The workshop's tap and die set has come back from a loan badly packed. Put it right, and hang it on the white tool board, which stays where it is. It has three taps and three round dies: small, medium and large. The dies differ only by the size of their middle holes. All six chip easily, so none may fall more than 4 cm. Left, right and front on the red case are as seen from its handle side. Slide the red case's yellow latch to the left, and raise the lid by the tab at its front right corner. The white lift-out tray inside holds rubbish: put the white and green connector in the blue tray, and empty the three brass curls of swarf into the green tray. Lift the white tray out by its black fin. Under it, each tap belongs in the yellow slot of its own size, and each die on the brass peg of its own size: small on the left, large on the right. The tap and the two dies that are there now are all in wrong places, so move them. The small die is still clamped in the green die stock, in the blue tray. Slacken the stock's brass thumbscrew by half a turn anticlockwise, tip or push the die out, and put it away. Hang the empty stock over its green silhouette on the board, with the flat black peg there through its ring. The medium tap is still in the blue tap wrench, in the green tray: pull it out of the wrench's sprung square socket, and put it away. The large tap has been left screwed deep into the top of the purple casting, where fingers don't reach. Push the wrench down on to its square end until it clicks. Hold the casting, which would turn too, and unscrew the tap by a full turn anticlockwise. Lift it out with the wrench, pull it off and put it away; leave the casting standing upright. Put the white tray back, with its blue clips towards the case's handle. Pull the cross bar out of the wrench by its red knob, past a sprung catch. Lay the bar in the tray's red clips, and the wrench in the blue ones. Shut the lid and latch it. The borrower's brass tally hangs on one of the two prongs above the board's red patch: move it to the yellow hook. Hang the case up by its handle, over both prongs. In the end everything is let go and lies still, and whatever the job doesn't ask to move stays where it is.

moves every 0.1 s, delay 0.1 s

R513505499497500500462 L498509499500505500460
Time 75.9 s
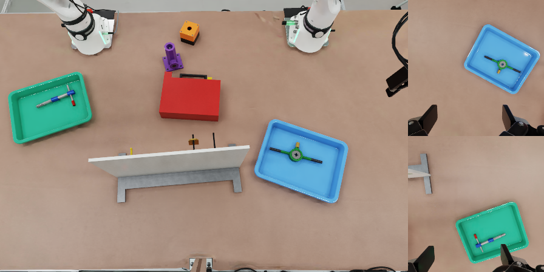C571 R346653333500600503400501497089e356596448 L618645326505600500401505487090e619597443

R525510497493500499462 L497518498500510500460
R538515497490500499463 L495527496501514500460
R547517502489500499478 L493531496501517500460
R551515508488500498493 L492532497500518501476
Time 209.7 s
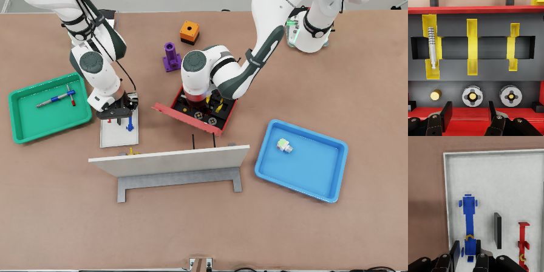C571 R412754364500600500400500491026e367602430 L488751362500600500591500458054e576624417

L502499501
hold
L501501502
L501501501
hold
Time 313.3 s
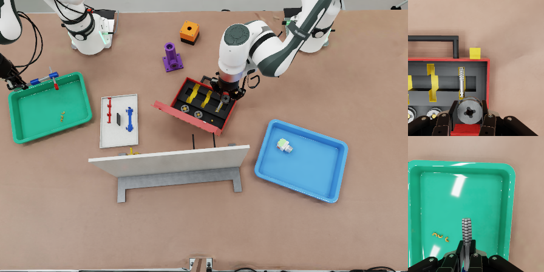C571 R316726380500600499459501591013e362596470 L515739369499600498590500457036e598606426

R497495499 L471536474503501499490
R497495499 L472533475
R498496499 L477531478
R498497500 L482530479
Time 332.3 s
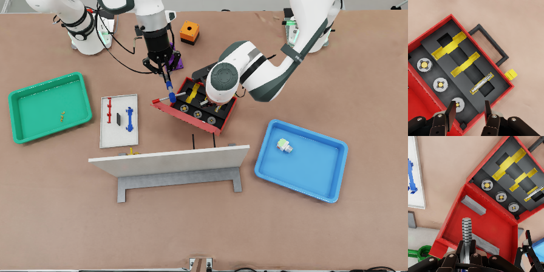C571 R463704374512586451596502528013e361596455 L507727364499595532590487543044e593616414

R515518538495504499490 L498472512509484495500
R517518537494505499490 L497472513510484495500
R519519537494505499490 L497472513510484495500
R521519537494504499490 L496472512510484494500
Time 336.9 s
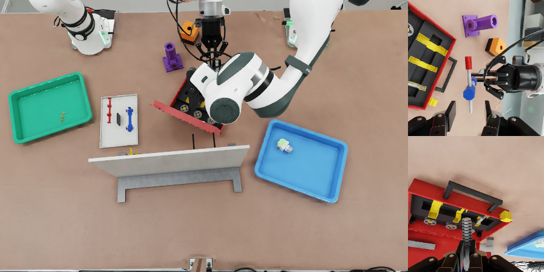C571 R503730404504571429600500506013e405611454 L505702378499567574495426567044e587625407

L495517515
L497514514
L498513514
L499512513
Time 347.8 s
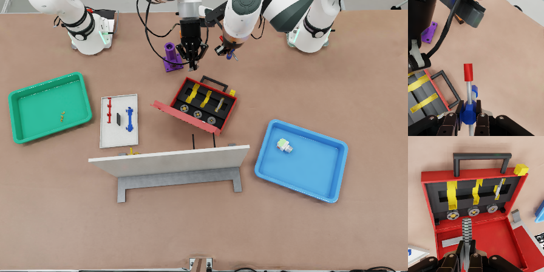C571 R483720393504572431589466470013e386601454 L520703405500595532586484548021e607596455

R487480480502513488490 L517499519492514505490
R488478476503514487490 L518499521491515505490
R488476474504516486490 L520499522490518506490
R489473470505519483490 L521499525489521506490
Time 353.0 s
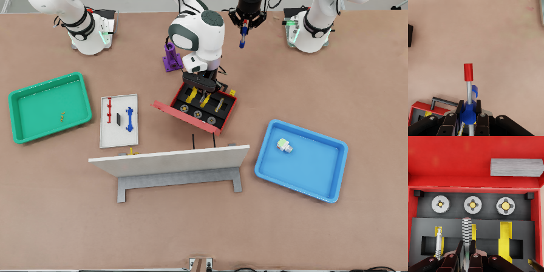C571 R495745378492598480409501540013e411618444 L534703424500600500598500482021e630600488

R505521506502504500490
R505520504502503500490
R506519503
R506520503
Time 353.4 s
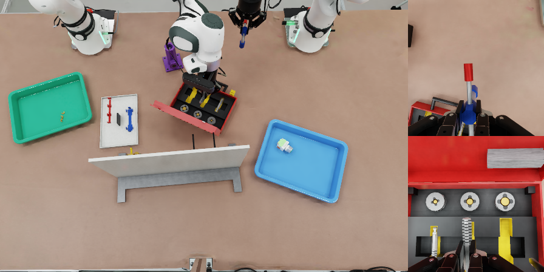C571 R494748379492598480409501542013e412620444 L534703424500600500598500482021e630600488

R506520503
R506521504
R506519504
R506516504
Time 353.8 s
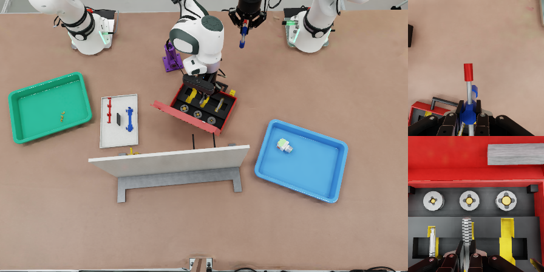C571 R494750379492598480409501542013e413621444 L534703424500600500598500482021e630600488

R506513503
R506511503
R507511503
R506510502
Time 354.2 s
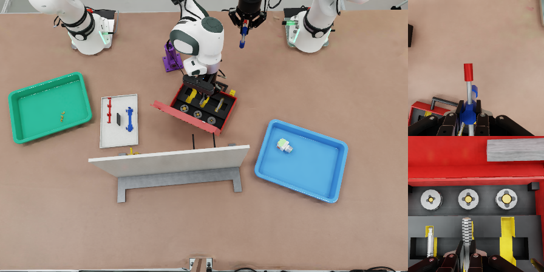C571 R495752380492598482410500543013e414622444 L534703424500600500598500482021e630600488

R506507500
R505504498
R504501497
R502499498
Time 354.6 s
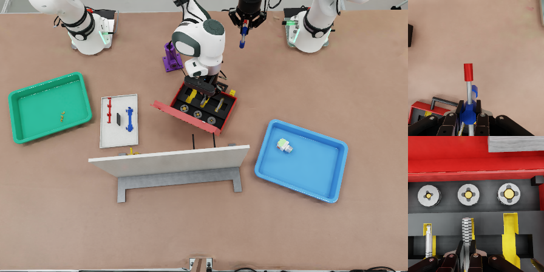C571 R496754380492598482410500544013e416623444 L534703424500600500598500482021e630600488

R500498499
R498498501
R497498501
R497499502
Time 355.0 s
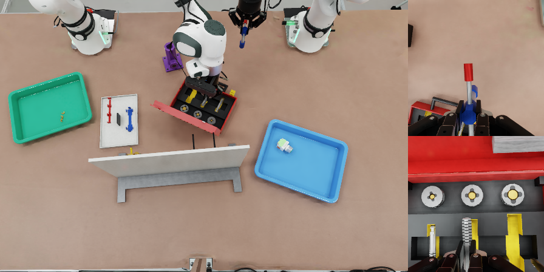C571 R497754379492598481410501544013e416624444 L534703424500600500598500482021e630600488

R497499502
R497499502
R498499501
R498498501
R499498501
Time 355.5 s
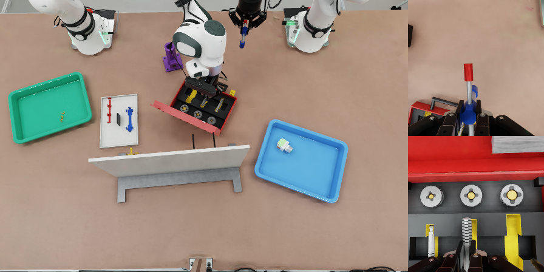C571 R496754379491598482410500544013e416624444 L534703424500600500598500482021e630600488

R499498501
R499498501
R499498501
R499498501
R499498501
R499498501
R499498501
R497499500
R495499498
R495500498
R495501499
R496501501
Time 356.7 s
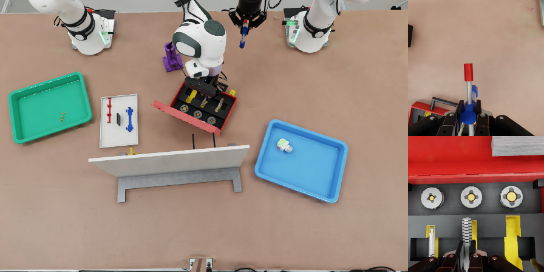C571 R496754379491598482410500544013e416623444 L534703424500600500598500482021e630600488

R496501502
R497501502
R497501502
R497501501
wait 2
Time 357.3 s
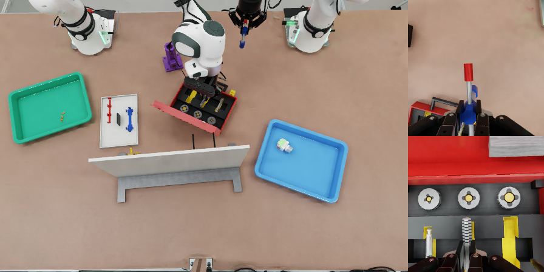C571 R495754379491598482410499544013e416623444 L534703424500600500598500482021e630600488

hold
R502500500
R502500499
hold
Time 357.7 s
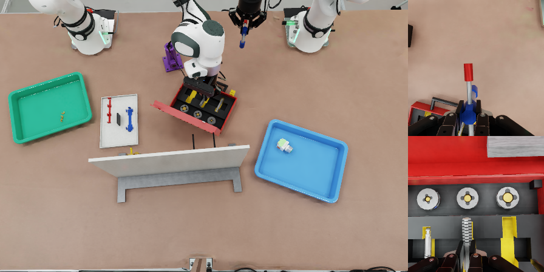C571 R495754379491598482410500544013e415623444 L534703424500600500598500482021e630600488

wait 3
R501503500
R502506500
R503508500
R504510501
R505511502
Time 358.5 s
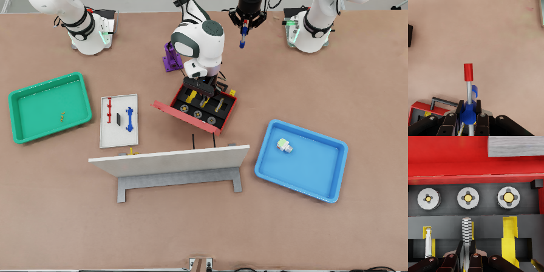C571 R495754379492598482410500544013e415623444 L534703424500600500598500482021e630600488

R506511503
R507512504501500500490
R507513504
R508514504501501500490
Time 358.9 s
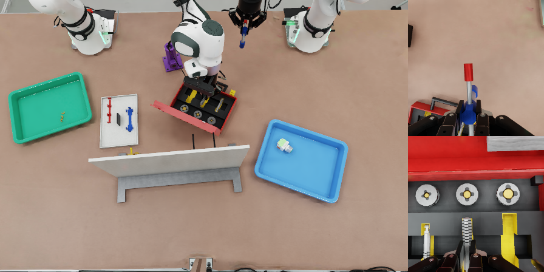C571 R495755381492598483410500543013e416623444 L534703424500600500598500482021e630600488

R507514504
R507514501503500499490
R506514499505500498490
R505513497506500497490
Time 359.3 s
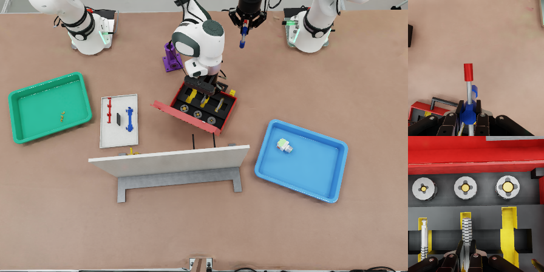C571 R496756383493599486410500544013e416623443 L534703424500600500598500482021e630600488

R504513495507500496490
R504513495507500496490
R504512496507500496490
R504512497507500497490
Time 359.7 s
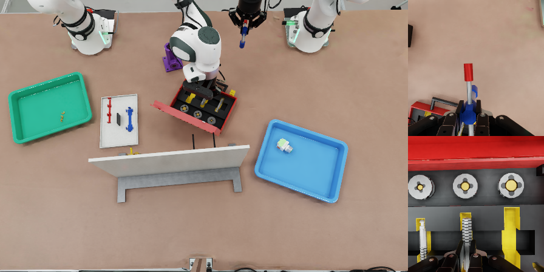C571 R496758382497600493410500543013e415623440 L534703424500600500598500482021e630600488

R504512498508501497490
R504511499506501498490
R504510499503500499490
R504509499
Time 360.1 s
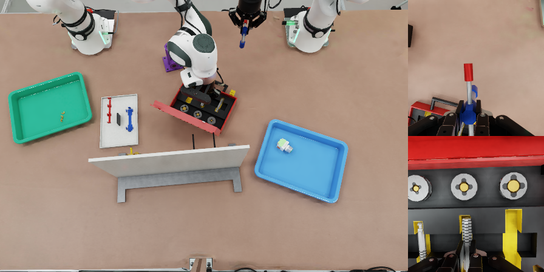C571 R496758382501600499410501544013e414624437 L534703424500600500598500482021e630600488

R504509500
R504509500
R504509500
R504509500
R504509500
R504505500499500502490
R504502499497500502490
R503498499496500503490
R502494498494500504490
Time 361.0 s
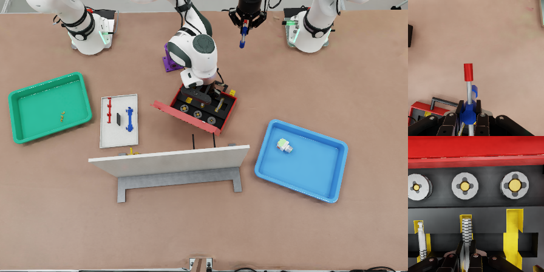C571 R496758382501600499410501543013e414624437 L534703424500600500598500482021e630600488

R500490497492501505490
R499487496491501506490
R497485493490501506490
R496483491489501506490
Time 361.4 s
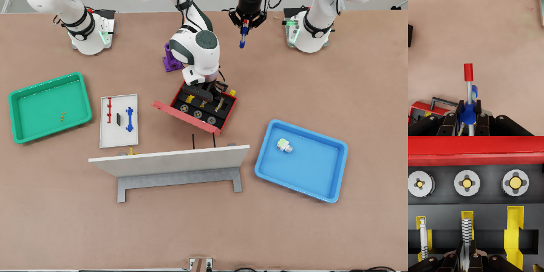C571 R497757383498600494409501542013e415624439 L534703424500600500598500482021e630600488

R493484488489502507490
R491485486488502507490
R492486487490502506490
R494488489492502504490
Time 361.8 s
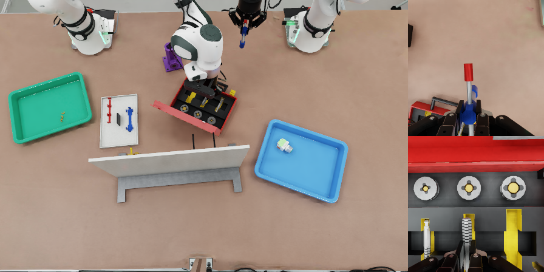C571 R496756381494599487409500542013e416624442 L534703424500600500598500482021e630600488

R494489491494502504490
R494490492495502503490
R495490492495502503490
R495490493495502503490
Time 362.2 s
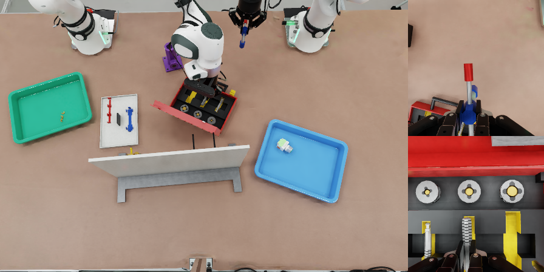C571 R496755380493599485410500543013e416623443 L534703424500600500598500482021e630600488

R497491495496501502490
R499493498
R499495500
R498497501
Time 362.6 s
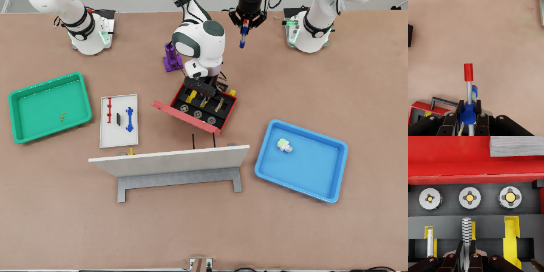C571 R496754379491598481410500544013e416623444 L534703424500600500598500482021e630600488

R498498501
R498499501
R498500501
R498501501
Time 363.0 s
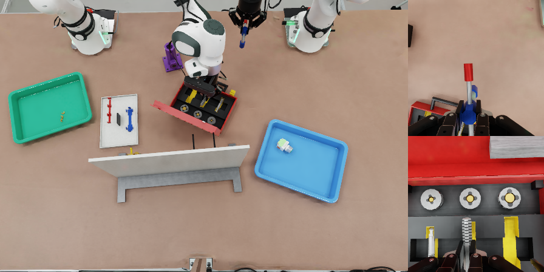C571 R495753379491598481410500544013e416623444 L534703424500600500598500482021e630600488

R498501501
R498501501
R498501501
hold
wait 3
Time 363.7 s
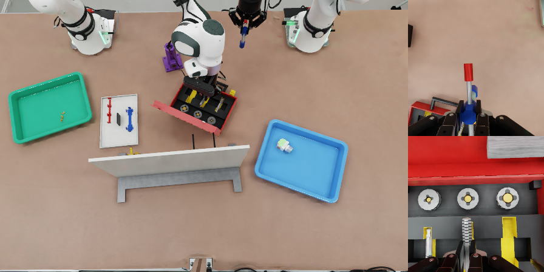C571 R495753379491598482410500544013e416623444 L534703424500600500598500482021e630600488

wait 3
R502503500
R503505500
R503508500
R504510500
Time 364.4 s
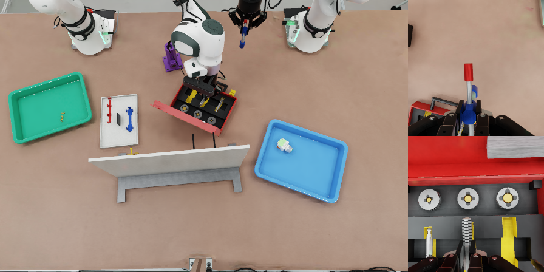C571 R495753379491598482410500544013e415623444 L534703424500600500598500482021e630600488

R505511501
R506512501
R507513502501500500490
R508514503
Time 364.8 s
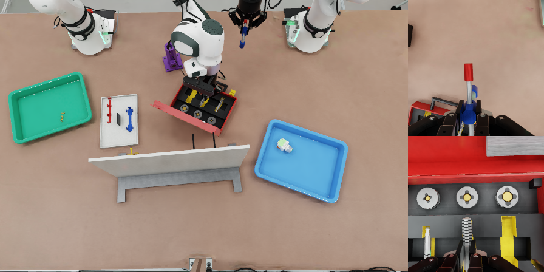C571 R495754380491598482410500543013e416623444 L534703424500600500598500482021e630600488

R508515504
R509515504502501499490
R509515504
R509516503503501498490
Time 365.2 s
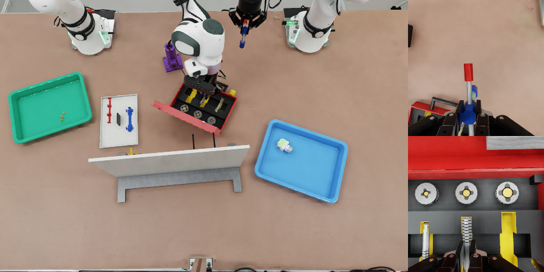C571 R495755382491598482410500543013e416623444 L534703424500600500598500482021e630600488

R508516502505502497490
R507516501507502497490
R506515500508501496490
R507514499509500495490
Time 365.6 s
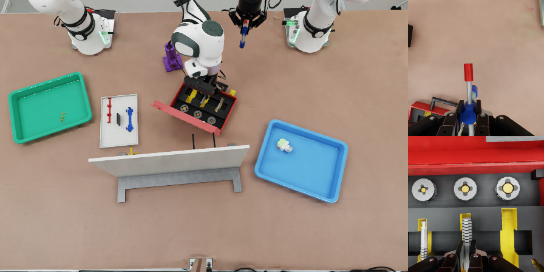C571 R495756382493599486410500544013e416623443 L534703424500600500598500482021e630600488

R507514499510500495490
R507514499510500495490
R507513500510500495490
R506513501511500495490
